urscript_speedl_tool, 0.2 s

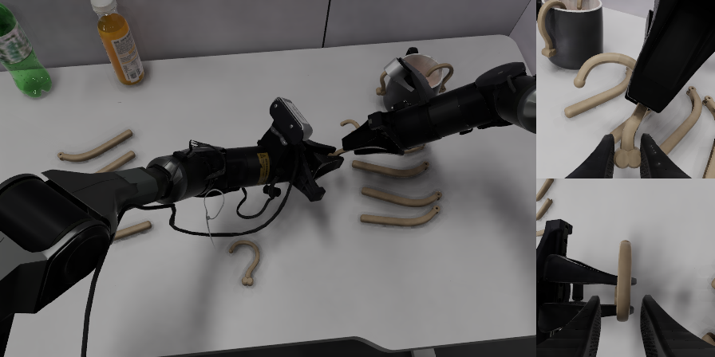R 136 608 400, -76 64 8, 64 73 25, 26. L 100 637 393, 85 40 35, 43 -14 -89, 17. Camera 714, 0 87 49, 100 0 0

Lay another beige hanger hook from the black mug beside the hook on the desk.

speedl(in_tool([-0.004, 0.000, -0.044, 0.00, 0.00, 0.00]), a=5) # right
rq_move(188) # right
speedl(in_tool([0.000, 0.000, 0.000, 0.00, 0.00, 0.00]), a=5) # left
rq_move(255) # left
